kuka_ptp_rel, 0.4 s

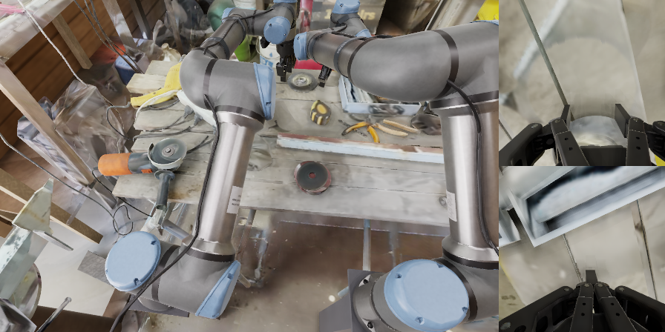R joints -72 -139 -67 -62 93 127, 784 -146 22, 3 7 -100, -94 34 0, 0. L joints -99 -155 -35 -81 87 -79, 836 0 17, -2 -6 -100, 94 -34 1, 58. Camera -111 -4 765, 54 11 -83, 12 -99 -6

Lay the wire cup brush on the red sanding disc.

R: PTP_REL {A1 0.06, A2 -0.17, A3 -0.02, A4 0.19, A5 0.00, A6 0.06}
L: PTP_REL {A1 -0.04, A2 -0.15, A3 -0.05, A4 0.22, A5 0.00, A6 -0.04}
L: GRIP(57.7)
